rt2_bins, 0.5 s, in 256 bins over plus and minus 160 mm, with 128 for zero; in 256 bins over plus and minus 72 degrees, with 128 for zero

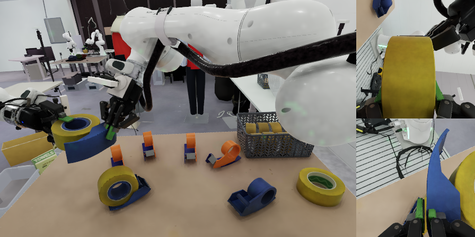R 384 175 289, -54 43 -73, 41 89 22, 4. L 417 300 292, -30 -94 -18, -3 -18 98, 54. Camera -93 -56 569, 89 5 -45, 2 -100 -7

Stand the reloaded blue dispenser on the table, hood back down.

0 128 128 128 128 128 127 255 127 128 128 128 128 129 212
